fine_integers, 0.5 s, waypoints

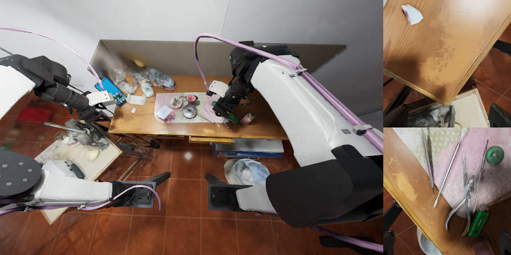R 370 -172 162, 9 10 -99, 85 -53 3, 81. L 334 352 142, 6 -12 -99, -85 -53 1, 62. Camera 136 -45 579, 31 1 -95, 3 -100 0
37012,-17190,16245,-27060,-14994,-2014,8107,33357,35220,14209,26742,-14907,1678,6205

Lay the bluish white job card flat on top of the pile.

36243,-19470,15584,-26653,-15098,-1660,8160,33365,35227,14215,26744,-14908,1680,6226
